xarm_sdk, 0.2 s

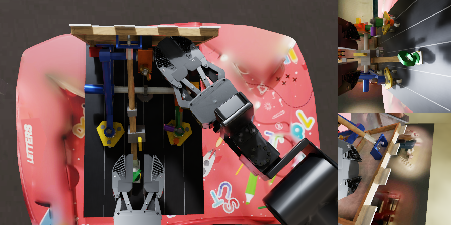R 508 -42 232, 80 57 -18, 59 -80 13, 0. L 307 9 134, 88 -2 -47, 3 100 2, 21. Camera 301 7 858, 14 -8 -99, -1 -100 8
right.set_servo_cartesian([508.2, -42.3, 231.7, 144.9, -77.3, 71.1])
right.set_gripper_position(0)
left.set_servo_cartesian([307.1, 9.2, 133.9, 177.1, 61.9, 175.5])
left.set_gripper_position(221)

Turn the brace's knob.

right.set_servo_cartesian([508.2, -42.2, 231.8, 144.7, -77.3, 71.4])
left.set_servo_cartesian([307.6, 4.4, 135.2, 181.2, 65.8, 182.8])
left.set_gripper_position(233)
